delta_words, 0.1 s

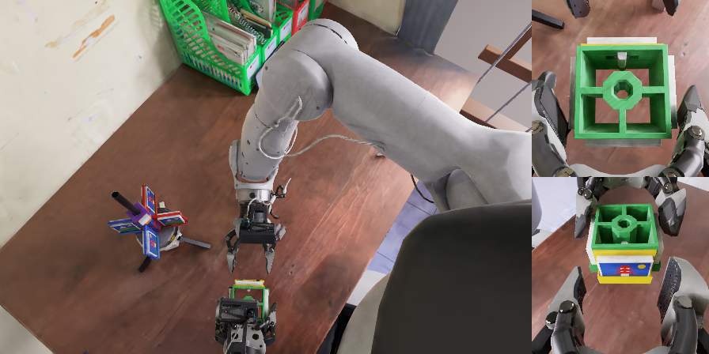R -33 774 86, -3 31 -95, -100 -2 3, 71. L -38 798 20, 0 60 80, 100 4 -4, 101. Camera 903, 0 93 36, 100 0 0

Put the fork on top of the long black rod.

R left 1 up 3 away 8 tipaway 0 open 1 L right 0 tipaway 0 close 40
